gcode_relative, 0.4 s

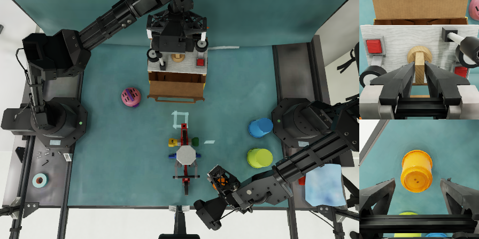R -230 -155 84, 1 -1 -100, 76 65 0, 65. L 180 6 267, -10 -1 -99, 6 100 -2, 12. Camera -152 -1 784, 21 0 -98, 0 -100 0

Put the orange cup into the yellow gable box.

T1 G91 G1 X0.0 Y0.0 Z0.0 A0.0 B0.0 C0.0 S66.4
T2 G91 G1 X0.2 Y-0.3 Z-21.8 A-0.3 B-0.2 C0.0 S0.0
